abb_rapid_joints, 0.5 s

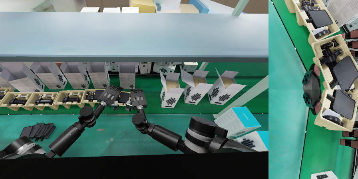R joints 141 -118 -165 -19 -52 45 109, 614 -5 85, 40 79 -46, 70 -59 -40, 101, tips -40 84 164, 50 198 216, 31 222 191, 19 238 158. L joints 52 90 132 52 66 -8 103, 639 141 87, 13 -77 -63, -91 -34 23, 101, tips -41 -89 161, 50 -207 203, 25 -229 177, 15 -243 145. Torso joints 35. Base. Camera 114 -1 939, 61 -2 -79, -3 -100 1
T_ROB_R: MoveAbsJ [141.3,-118.4,-165.4,-19.2,-52.2,44.8,108.9], vmax, fine, tool0;
T_ROB_R: g_MoveTo 101.0;
T_ROB_R: Set_thumb [-40.5,84.5,163.7];
T_ROB_R: Set_index [50.2,198.0,216.4];
T_ROB_R: Set_middle [31.0,222.5,191.2];
T_ROB_R: Set_ring [18.7,237.7,158.3];
T_ROB_L: MoveAbsJ [52.4,89.7,132.0,51.6,66.5,-8.0,103.4], vmax, fine, tool0;
T_ROB_L: g_MoveTo 101.0;
T_ROB_L: Set_thumb [-40.9,-89.1,160.5];
T_ROB_L: Set_index [50.0,-207.0,202.9];
T_ROB_L: Set_middle [25.1,-228.6,177.2];
T_ROB_L: Set_ring [14.5,-243.4,145.0];
Set_torso [34.6];
Set_base [0.0,0.0,0.0];

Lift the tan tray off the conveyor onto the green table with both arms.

T_ROB_R: MoveAbsJ [136.8,-110.3,-153.0,-36.6,-55.5,44.9,94.7], vmax, fine, tool0;
T_ROB_R: g_MoveTo 100.0;
T_ROB_R: Set_thumb [-42.7,83.3,164.1];
T_ROB_R: Set_index [46.3,198.5,217.1];
T_ROB_R: Set_middle [28.2,222.5,191.5];
T_ROB_L: MoveAbsJ [50.9,86.1,135.4,58.1,39.8,-11.7,125.4], vmax, fine, tool0;
T_ROB_L: g_MoveTo 99.6;
T_ROB_L: Set_thumb [-42.2,-88.9,159.8];
T_ROB_L: Set_index [48.8,-206.5,202.7];
T_ROB_L: Set_middle [24.3,-228.6,177.3];
T_ROB_L: Set_ring [13.6,-243.6,145.3];
